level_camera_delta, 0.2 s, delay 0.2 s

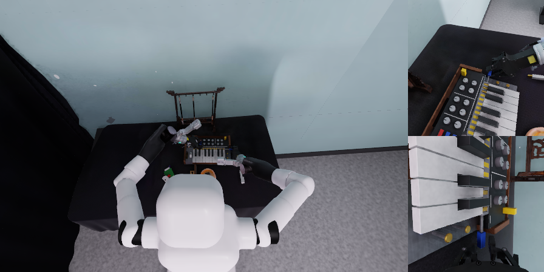R 173 1217 726, -26 55 80, 0 -82 57, 18. L -36 1124 715, 67 70 23, 32 0 -95, 29. Camera 1257, -1 82 57, 100 1 0

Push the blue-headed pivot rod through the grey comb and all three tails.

R522502501500509494499 L500500500500500500501
